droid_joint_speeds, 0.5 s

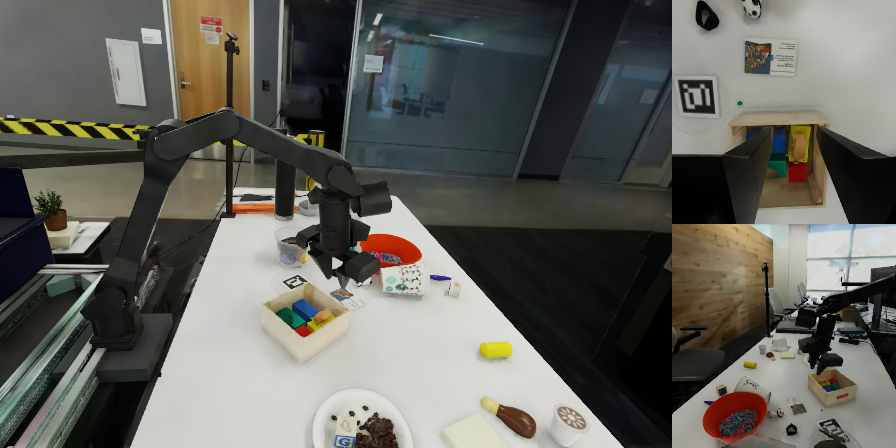R joints 6 113 91 -60 -4 -30, 404 57 112, 14 9 -99, 60 -80 1, 39. Camera 276 -506 499, 18 89 -41, 98 -15 11

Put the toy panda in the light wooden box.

[0.37, 0.29, 0.34, 0.32, 0.10, 0.77, 0.55]
